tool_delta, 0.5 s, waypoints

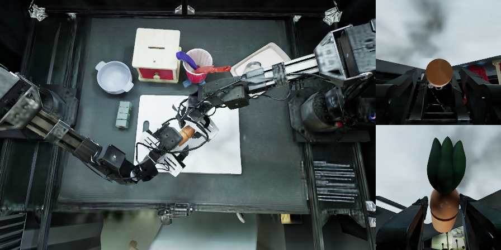R 9 704 167, -17 97 -18, 70 -1 -71, 37. L -21 699 137, 53 65 54, -71 0 70, 57. Camera 775, 1 97 26, 100 -1 0

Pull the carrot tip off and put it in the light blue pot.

R500500500500500500463 L497499502500500500460
